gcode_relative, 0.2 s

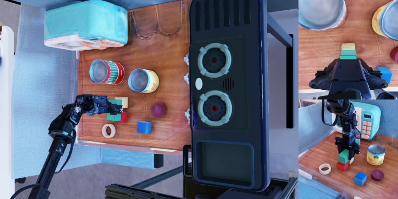R 322 74 50, 1 2 -100, -4 -100 -2, 30. Camera 364 -489 755, -2 53 -85, 3 -85 -53

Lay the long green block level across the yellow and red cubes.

G91 G1 X0.2 Y-1.5 Z-0.5 A0.5 B-0.4 C-0.5 S22.4
